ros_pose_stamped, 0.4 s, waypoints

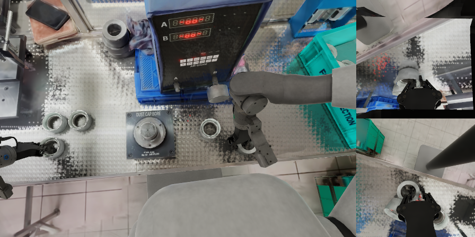R 215 -180 30, -35 -11 -93, -30 95 0, 29. L 295 489 25, 33 -13 -94, 38 93 1, 10. Camera 131 43 756, 27 -3 -96, -12 -99 0
right_pose: {position: {x: 0.2151, y: -0.1796, z: 0.0296}, orientation: {x: 0.148, y: -0.971, z: 0.030, w: 0.186}}
right_gripper: {position: 0.0291}
left_pose: {position: {x: 0.2946, y: 0.4893, z: 0.0254}, orientation: {x: 0.191, y: 0.965, z: -0.030, w: 0.177}}
left_gripper: {position: 0.0101}

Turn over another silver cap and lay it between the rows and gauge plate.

right_pose: {position: {x: 0.2131, y: -0.1795, z: 0.0279}, orientation: {x: 0.149, y: -0.970, z: 0.030, w: 0.188}}
right_gripper: {position: 0.0000}
left_pose: {position: {x: 0.2947, y: 0.4871, z: 0.0254}, orientation: {x: 0.190, y: 0.965, z: -0.034, w: 0.177}}
left_gripper: {position: 0.0216}
